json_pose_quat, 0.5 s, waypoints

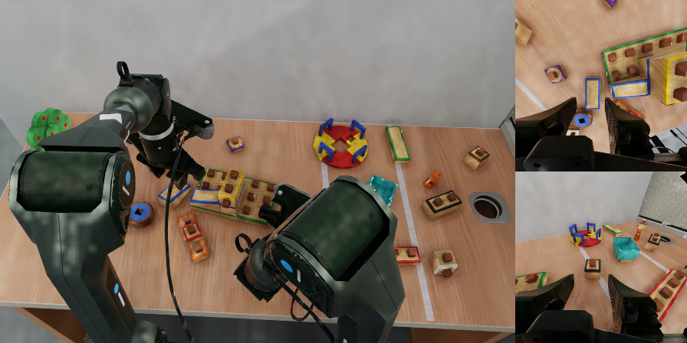R 276 -119 42, 76 -42 -49, -47 -88 1, 53. L 326 161 69, 1 0 -100, -48 -88 0, 46. Camera -112 -31 712, 58 3 -81, 6 -100 0
{"right": {"position": [0.276, -0.119, 0.042], "rotation": [0.127, 0.839, -0.207, 0.487], "gripper": 0.053}, "left": {"position": [0.326, 0.161, 0.069], "rotation": [0.001, 0.969, -0.246, 0.004], "gripper": 0.046}}

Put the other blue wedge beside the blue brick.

{"right": {"gripper": 0.054}, "left": {"position": [0.322, 0.163, 0.028], "rotation": [0.001, 0.970, -0.243, -0.002], "gripper": 0.045}}
